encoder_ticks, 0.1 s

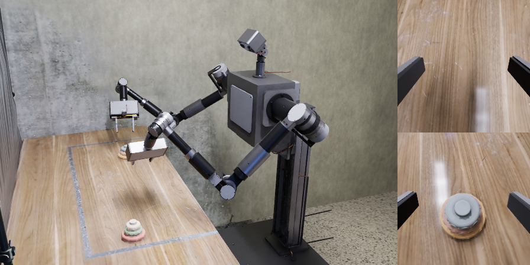R joints 144 -68 -73 -69 54 127 -73, 628 -394 142, 12 70 -71, 99 -17 0, 74. L joints -131 -98 115 -94 -49 100 35, 635 48 150, 5 -71 -71, -100 -6 0, 71. Torso joints 515. Base. Head 0 46. Camera 932 1596 849, -32 -88 -34, -94 34 0
3692,1271,1221,1268,2667,3493,1212,74,553,929,3356,983,1492,3185,2451,71,515,0,0,2048,2048,2569

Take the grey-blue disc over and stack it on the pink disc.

done
